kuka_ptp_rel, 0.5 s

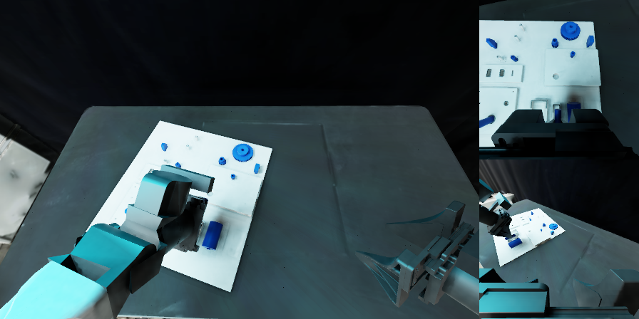R joints -6 61 47 -26 -34 -25, 298 -198 161, 69 50 -53, 58 -81 0, 73. L joints -19 92 60 -28 -2 -2, 332 139 51, 47 -13 -87, -28 -96 0, 11. Camera 238 19 530, 51 4 -86, 3 -100 -3

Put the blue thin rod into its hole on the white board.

L: PTP_REL {A1 -0.06, A2 -0.04, A3 -0.22, A4 0.19, A5 -0.03, A6 -0.05}
L: GRIP(0.0)
